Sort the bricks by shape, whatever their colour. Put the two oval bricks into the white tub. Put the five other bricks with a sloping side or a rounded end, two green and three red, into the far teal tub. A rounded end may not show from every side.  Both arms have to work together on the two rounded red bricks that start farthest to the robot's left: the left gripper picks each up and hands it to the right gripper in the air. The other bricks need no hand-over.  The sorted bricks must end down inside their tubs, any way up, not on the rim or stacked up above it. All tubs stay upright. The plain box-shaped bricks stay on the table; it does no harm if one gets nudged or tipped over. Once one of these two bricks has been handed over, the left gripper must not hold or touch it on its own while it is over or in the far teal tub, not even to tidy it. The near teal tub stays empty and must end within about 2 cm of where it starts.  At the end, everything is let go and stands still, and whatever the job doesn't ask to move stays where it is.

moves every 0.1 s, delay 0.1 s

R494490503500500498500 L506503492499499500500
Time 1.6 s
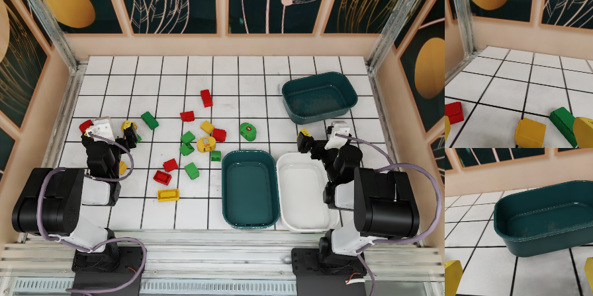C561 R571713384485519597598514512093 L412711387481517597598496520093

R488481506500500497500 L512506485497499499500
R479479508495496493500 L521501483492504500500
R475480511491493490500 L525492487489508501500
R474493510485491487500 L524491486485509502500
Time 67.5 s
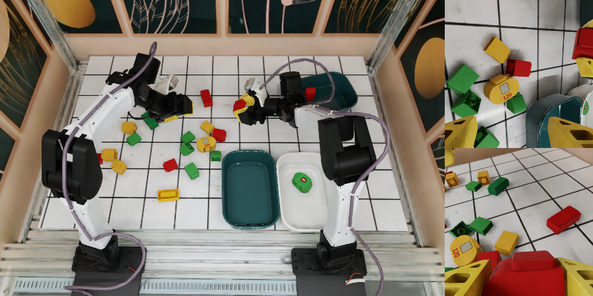C561 R510713404411537527533510594047 L468704390554581521584446495053

R548485512492516486490 L456515479498494512500
R544488509492515487490 L459516480497494512500
R547491508491516487490 L458515480497494512500
R548493506490516486490 L457516479497494512500
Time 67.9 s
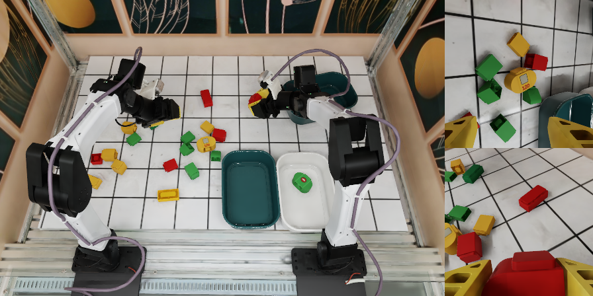C561 R522713409420548535545512588047 L459702385549583526586450498053

R544491505492515487490 L459517479496494512500
R545495506491515487490 L458517478497494512500
R546502505489515486490 L457517477497494512500
R541503504489513488490 L460518477496495512500
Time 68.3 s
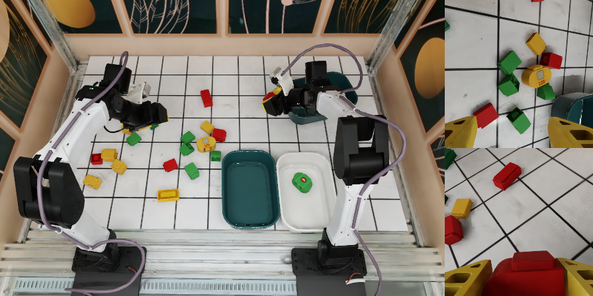C561 R534714412430559539557514581047 L450702381543585530589454502053

R544507505487514487490 L459516478496494512500
R548515503485515486490 L458517476496495512500
R544518501484514487490 L461518476495495511500
R548517500484516487490 L459518474495494511500
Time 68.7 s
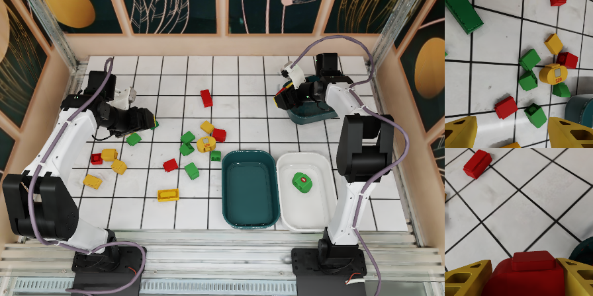C561 R545714416440568543567513573047 L440701377537586535591459506053

R550513500484517487490 L459517474495494511500
R544509499486515488490 L462518475494495511500
R547509499485516487490 L462517475494495511500
R549511498484517487490 L462518473494495511500
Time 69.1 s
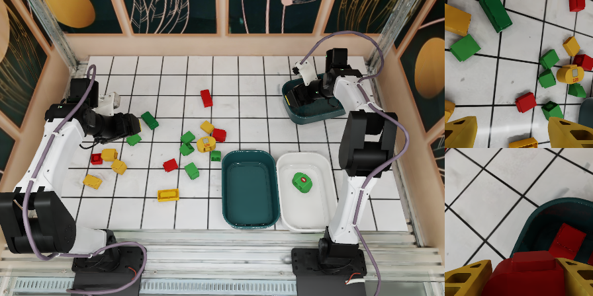C561 R557717419452577543576512563047 L430700373530587539592463510053

R545511496485516488490 L464519473494495510500
R546518495484518487490 L460517471494495510500
R546525494483519485490 L457516469494494510500
R534520494485516488490 L466518474493496509500
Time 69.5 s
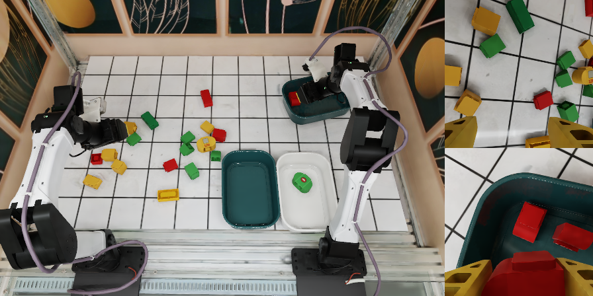C561 R568720422465584541584509553047 L421700368524587543594468514053

R524527491486515488490 L470518474493497508500
R515528489488514489490 L473518476493497508500
R511529491490514489490 L472518475493496507500
R509526491491512491490 L476517477493497506500
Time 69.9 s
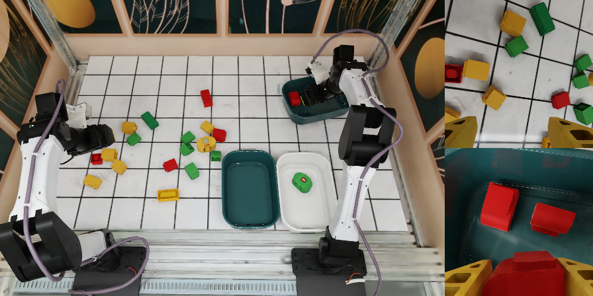C561 R574727423477590536590505543047 L412699364517587546594472518053

R505525493493509492490 L479515480493498504500
R504522493495507494490 L481515481494499502500
R504520493496506495490 L483515483495499500500
R505517493496506496490 L488513484496500499500
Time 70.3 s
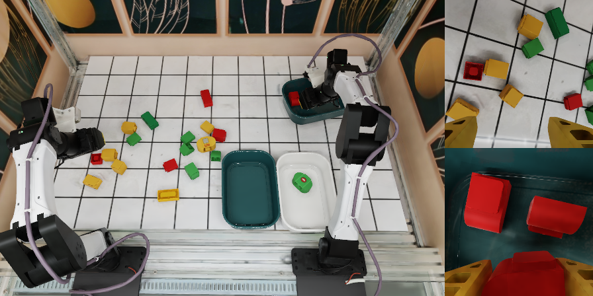C561 R574733423483592534592503539047 L405699362513587548595475521053

R505513494496506496490 L495515487495502498500
R504510494496505496490 L500516488494502498500
R504506494497504496518 L501516490494501498500
R503502496498504497518 L500516490494501499500
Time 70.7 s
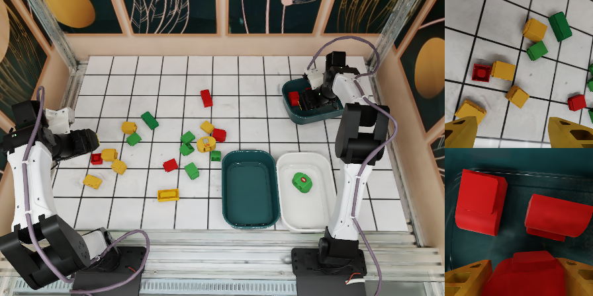C561 R574735423483593534592502538047 L403698361513586550595475520053

R503499497498504497517 L499516491494500499500
R503497498499504497500 L499516492494500499500
R503497497498504497500 L499516492494500499500
R503498497498504497500 L499516492494500499500
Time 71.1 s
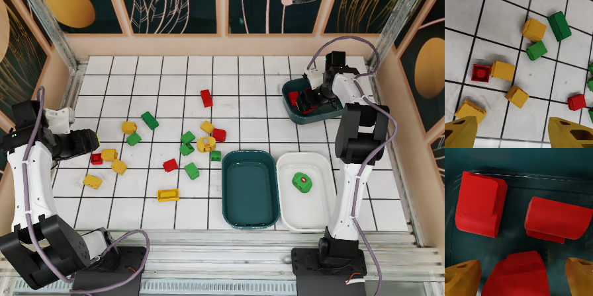C561 R574735424484592535592502538064 L403698361513586550595475519053

R503498497498504497500 L499516492494500499500
R503498497498504497500 L499516492494500499500
R503498497498504497500 L499516492494500499500
R503498497498504497500 L499514493495499499500
R503497497498503497500 L498510495496499499500
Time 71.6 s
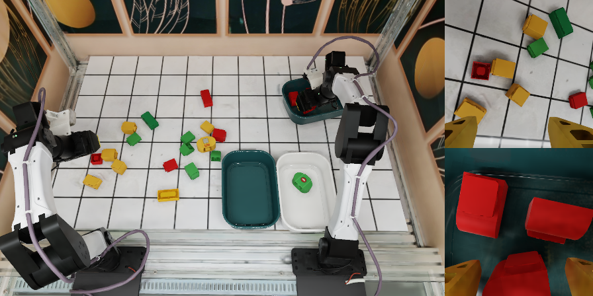C561 R574735424484592535593502538064 L403699360513587548595475519053

R503497497499503498500 L498507497497499500500
R503497497 L498506497
R502498496 L499506498
R502498496 L499505498
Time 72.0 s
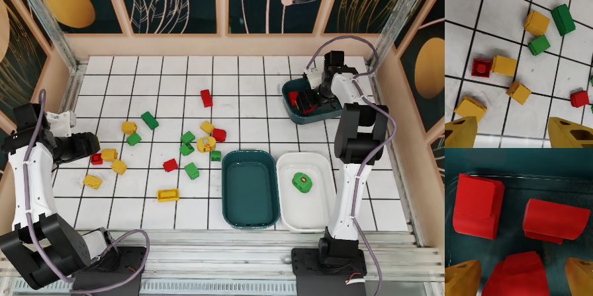C561 R574735424486593535593501536064 L403700360514587547595475520053

R502498496 L498505498
R502498496 L498505498
R502498496 L498505498
R501498496 L498505498
R501498497 L498505498
R501498497 L498504498
R501498497 L498504499
R501498497 L498503499
R500498497 L499503499
R500498497 L499503499
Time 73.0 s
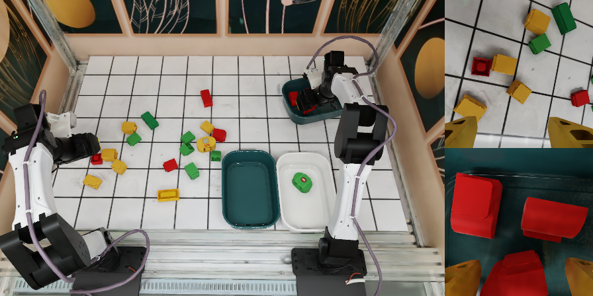C561 R574735424487593535594500535064 L403701359514587547595474520053

R500498498 L498503499
R500498498 L498503499
R500498498 L498503499
R500498498 L498503499
R500498498 L499503499
R500497498 L499503499
R500497498 L499502499
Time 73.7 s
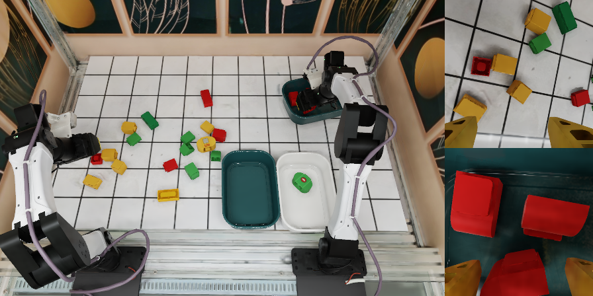C561 R574735424487593534594500535064 L403701359514587547595474520053

R500498498 L499502499
R500497499 L499502499
R500497499 L499502499
R500497499
R500497499
R500497499
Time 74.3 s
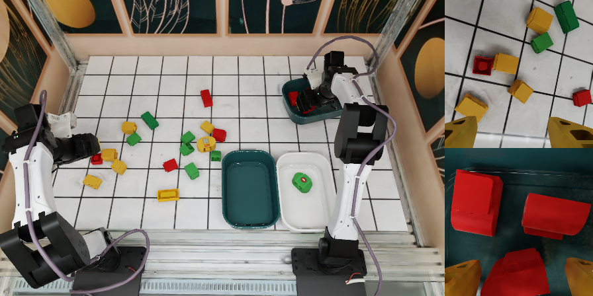C561 R574735423487593534594501535064 L403702359513588546595475521053

R500497499
R500497499
R501476496501498500500
R502455493502496500500
R501434492504491501500
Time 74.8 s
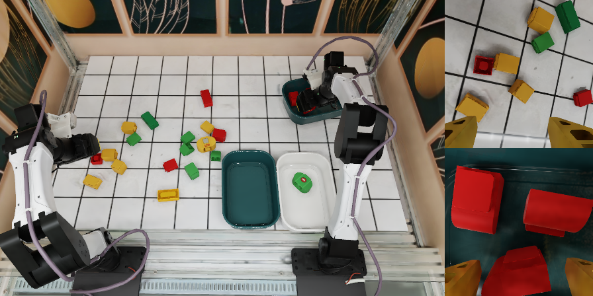C561 R574735422487594532594502535064 L403702359513588546595475521053

R500417496507485502500
R484434493507482502500
R471461484504481502500
R465487478500483502500
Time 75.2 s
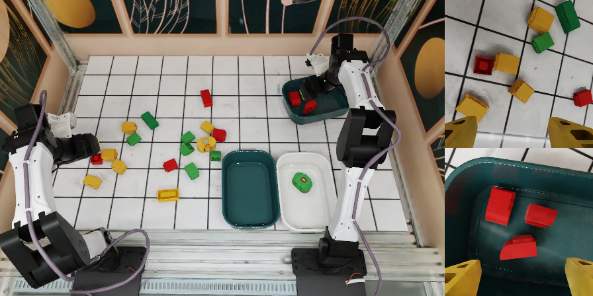C561 R573715422485592537590497544064 L403702359513588546595475521053

R458500477499482502500
R452501480501482502500
R454496483504482502500
R455489487507483502505
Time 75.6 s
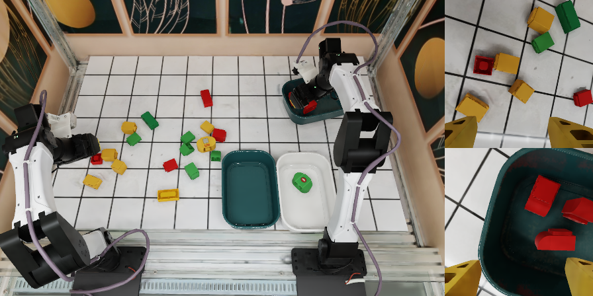C561 R562716413481594529582499557064 L403702359513588546595475521053

R455486490508483503505
R456487490508484503500
R455490489507483503500
R454492487507483503500
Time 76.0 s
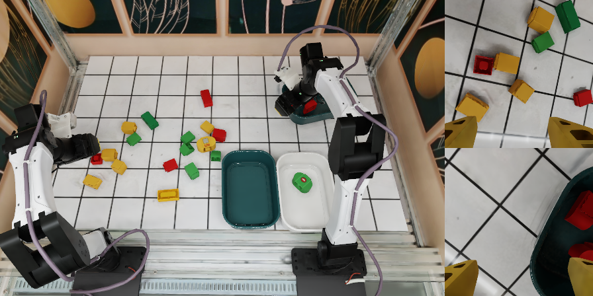C561 R549716408478594527573498568068 L403702359513588546595475521053

R456492488507484503500
R455492487507483503507
R455490488507483503507
R457491489507484503500
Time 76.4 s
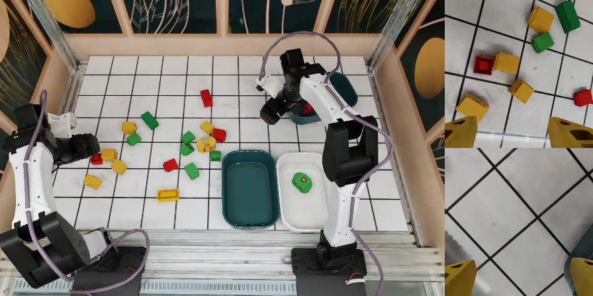C561 R536716402475594524563497578073 L403702359513588546595475521053

R456491488507484501500
R456492487507484500500
R464492490507486499500
R465493491506487499500
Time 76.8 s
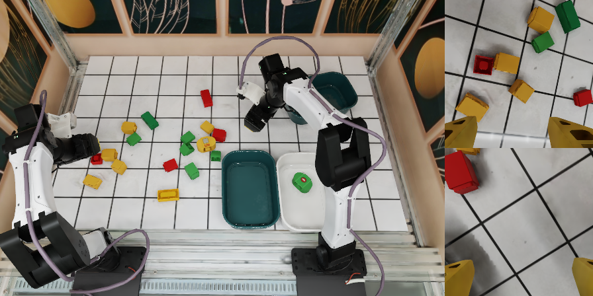C561 R522716396472593522550495586075 L403702359513588546595475521053

R465495492505487500500
R463495492505486500500
R460499489503485499500
R460503486501485498500
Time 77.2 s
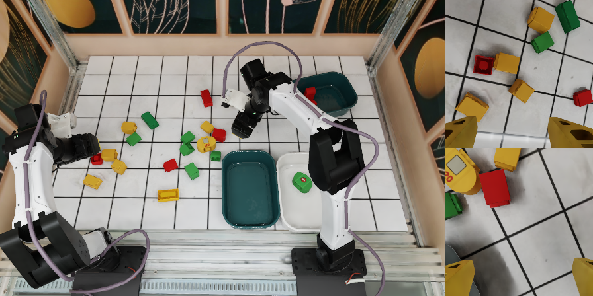C561 R512715391470593520539493592075 L403702359513588546595475521053

R464511484499486497500
R464517482497486496500
R465517483497487496500
R466512486498489497500
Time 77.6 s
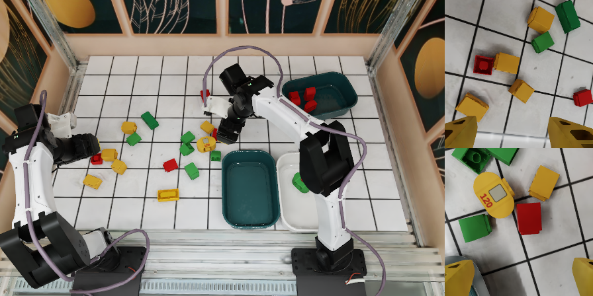C561 R499715385469594516526492596075 L403702359513588546595475521053

R474509490499491498500
R480511496500493499500
R484515500500494499500
R484517502501495500500
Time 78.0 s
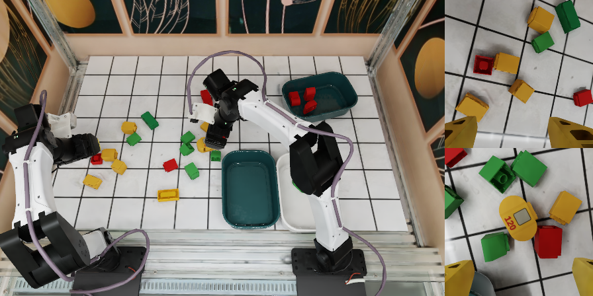C561 R491716381468594513518492598075 L403702359513588546595475521053

R483516503501495500500
R483514504502495501500
R482513506503496502500
R483511508504496502500
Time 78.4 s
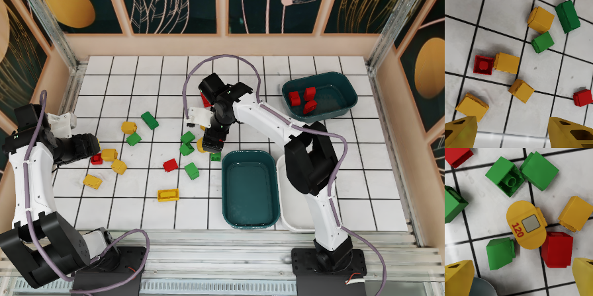C561 R488719380469594511516493599075 L403702359513588546595475521053

R482511508504496502500
R484512508503496502500
R486511508502497502500
R488509508502497502500
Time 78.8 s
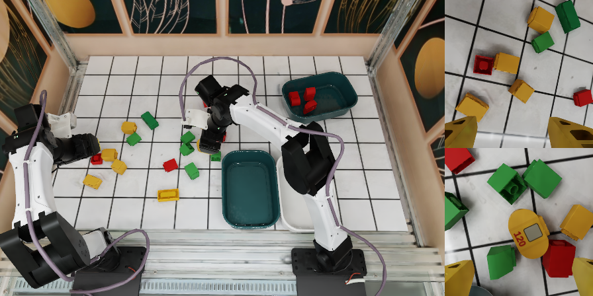C561 R486720380469594512514492599075 L403702359513588546595475521053

R489507508503497502500
R490506508502497502500
R490506508502498502500
R490507507502498502500
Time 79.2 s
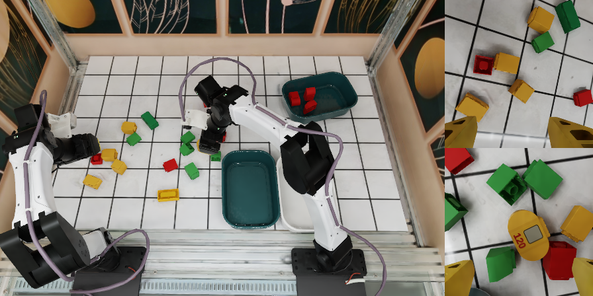C561 R486721380469594512514492599075 L403702359513588546595475521053

R490507507502497502500
R490507508502497502500
R491507507502497502500
R491507507502497502500
R491507507502497502500
R491507507502497502500
R491507507502497502500
R492506506
R494504504
R495500502
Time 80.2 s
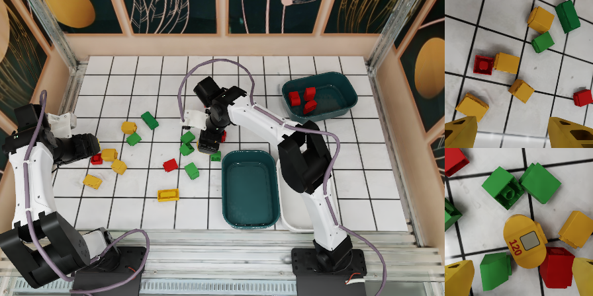C561 R485723381468594513512491599075 L403702359513588546595475521053

R496497501
R496498501
R497498500
R497498500
R497498500
R497498500
R497498500
R497498500
R497498500
R497498500
R497498500
R498499500
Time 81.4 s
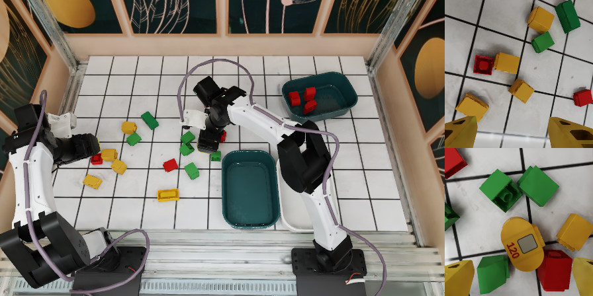C561 R484723382467593514512490599075 L403702359513588546595475521053

R498500499
R499501498
R499501498
R499501498
R498516496497502499500
R497531493496504499500
R498535492495504498500
R499540493495504498500
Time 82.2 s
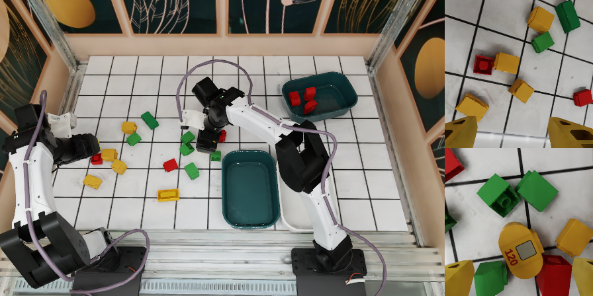C561 R483725382467593514512490599075 L403702359513588546595475521053

R500537496496504498500
R500532498498504499500
R501529497498504499500
R501525497498503499500
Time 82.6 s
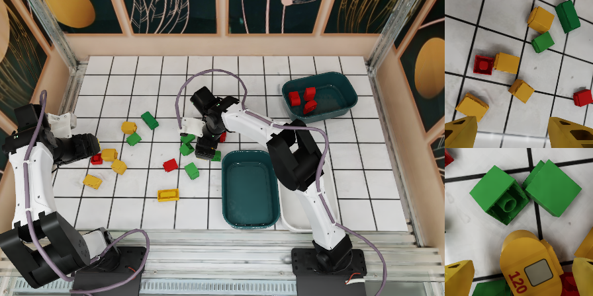C561 R481734382468594512513492599075 L403702359513588546595475521053

R501523497498503499500
R503519496498503499500
R505516495498503498500
R505513494497503498500
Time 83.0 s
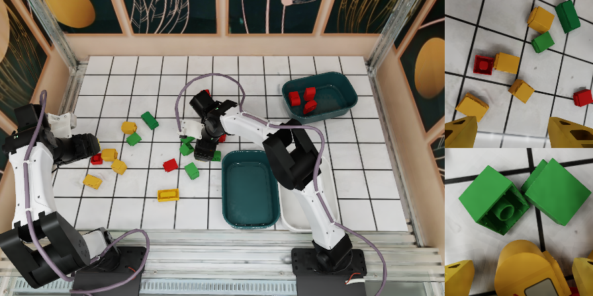C561 R480738383467594513514491599075 L403702359513588546595475521053

R502506498499502499500
R500501501500500500500
hold
hold
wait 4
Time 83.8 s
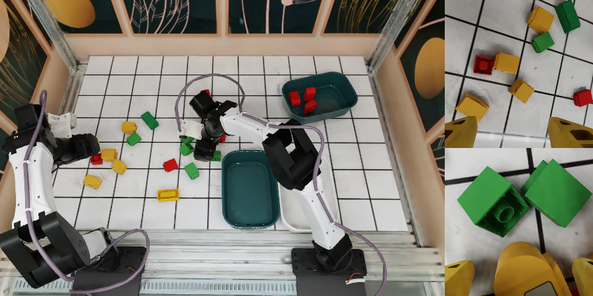C561 R480738383467593513514491599075 L403702359513588546595475521053

hold
hold
hold
R501500500500501500460
R501500500500501500460
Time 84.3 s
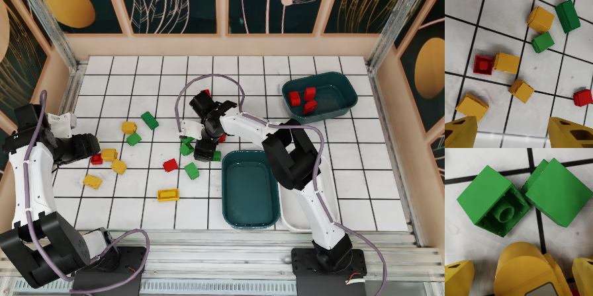C561 R480739383467593513514491599065 L403702359513588546595475521053

R501500500500501500460
R501500500500500500460
R501500500500500500460
R501500500500500500460
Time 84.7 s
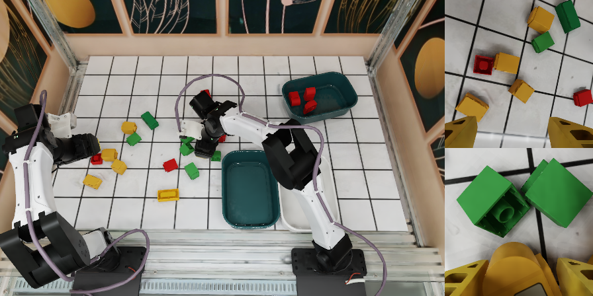C561 R480739383467593513514491599051 L403702359513588546595475521053

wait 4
R502478497500502500490
R504457495500504500490
R505435495501507500490
R505415495502511500490
R506425495503509501490
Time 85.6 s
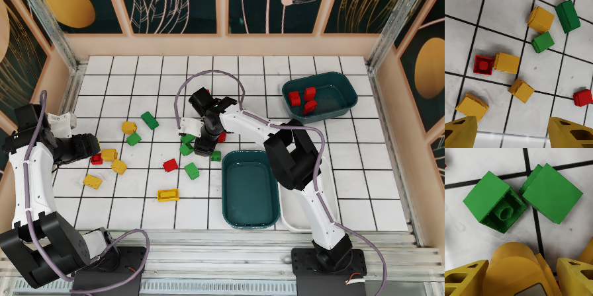C561 R480733383468594513517492598051 L403702359513588546595475521053

R521442488503510500490
R538465480501512498490
R544479478499512496490
R545483478500512497490
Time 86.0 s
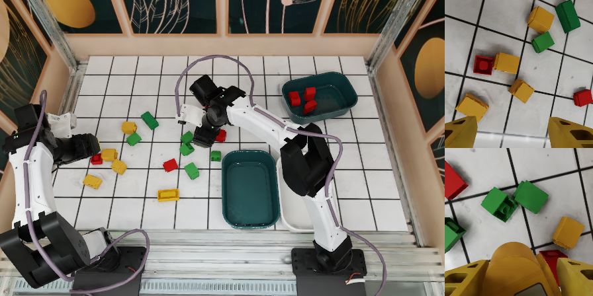C561 R483717380466592518524490596051 L403702359513588546595475521053

R543482480502511498490
R547482480503512499490
R534481490504510500490
R533481491505510501490
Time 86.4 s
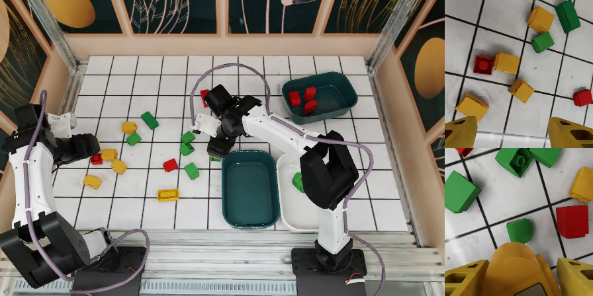C561 R495716371472594518531491595051 L403702359513588546595475521053

R535485489505510501490
R544489481504511500490
R534486488504510500490
R533485489505510500490
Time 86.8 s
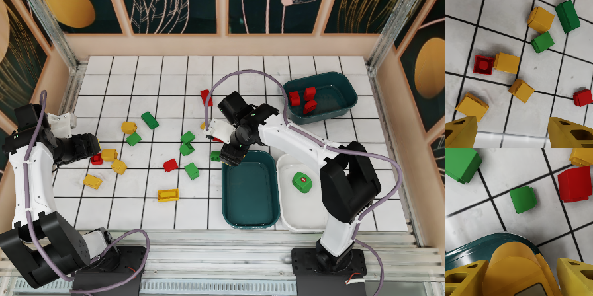C561 R505715365473594520537491592051 L403702359513588546595475521053

R535488487504510500490
R545494479503511498490
R536492486503509499490
R534492485503509498490
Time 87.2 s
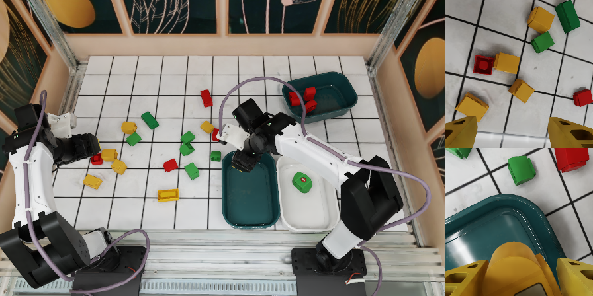C561 R514713359475594524543489590051 L403702359513588546595475521053

R537496482501509497490
R545500475499510496490
R538498480499509496490
R539498479499509496490
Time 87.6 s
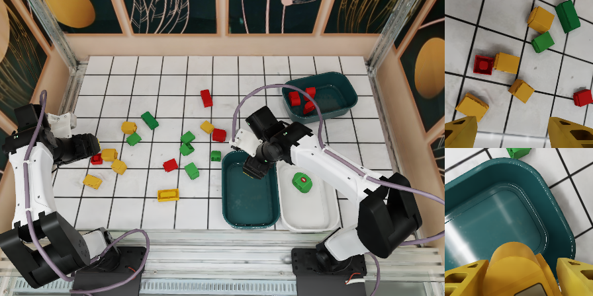C561 R522713354476594526548488587051 L403702359513588546595475521053

R542500476499509496490
R550502470499511495490
R540500476499509495490
R539500476499508495490
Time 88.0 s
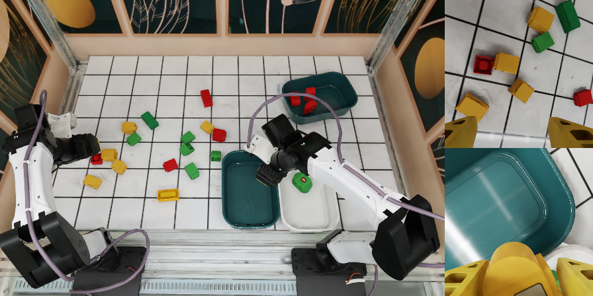C561 R531712349479594528554487583051 L403702359513588546595475521053

R541504474499508495490
R550507468498509494490
R539504474499506495490
R537505473498506496490
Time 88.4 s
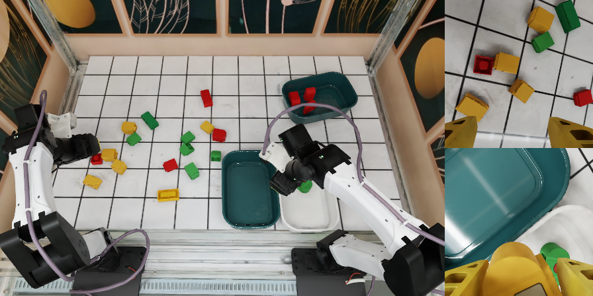C561 R541712343481593530560486579050 L403702359513588546595475521053

R538508470497506496490
R542510465496506497490
R540517469499507498490
R535526474501508500490
